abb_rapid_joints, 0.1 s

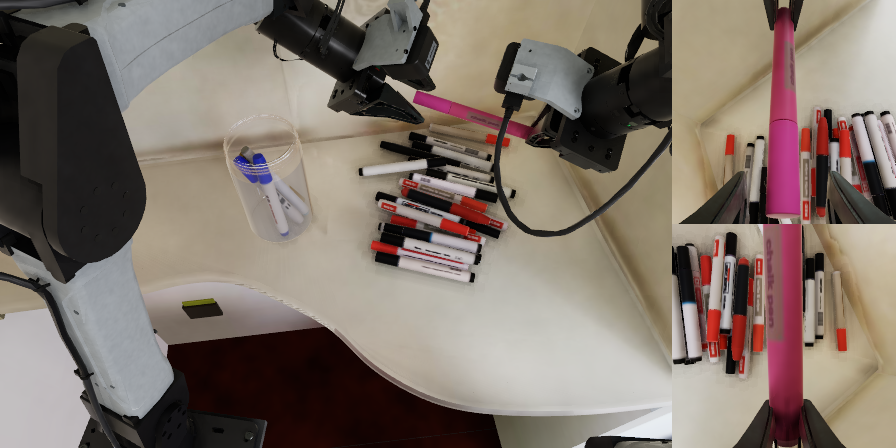R joints 4 82 74 -54 -19 -71, 338 -150 212, 42 36 -83, 90 -23 36, 14. L joints -17 106 95 -54 49 85, 365 -15 227, 4 -80 -60, -91 22 -35, 40. Camera -57 -6 600, 54 13 -83, 15 -99 -6
T_ROB_R: MoveAbsJ [4.3,81.6,73.7,-53.8,-18.9,-71.5], vmax, fine, tool0;
T_ROB_R: g_MoveTo 13.5;
T_ROB_L: MoveAbsJ [-17.3,106.3,94.6,-54.2,48.9,84.8], vmax, fine, tool0;
T_ROB_L: g_MoveTo 39.9;

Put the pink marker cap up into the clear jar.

T_ROB_R: g_MoveTo 0.0;
T_ROB_L: MoveAbsJ [-17.4,106.1,95.0,-54.4,49.1,84.9], vmax, fine, tool0;
T_ROB_L: g_MoveTo 41.3;
